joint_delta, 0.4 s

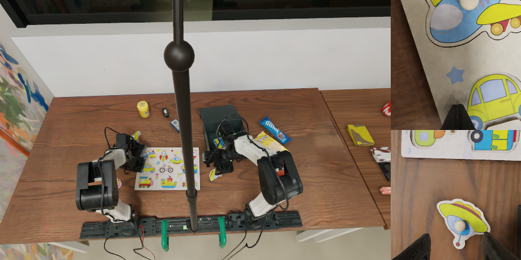R joints 17 87 49 -49 -22 -72, 220 -115 68, -6 37 -93, 100 1 -6, 39. L joints 5 87 38 -27 11 21, 274 241 20, 25 -16 -95, -31 -95 8, 0. Camera -199 1 997, 56 -3 -82, -5 -100 0

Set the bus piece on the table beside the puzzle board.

R472604769329560575501 L500504490493497501500
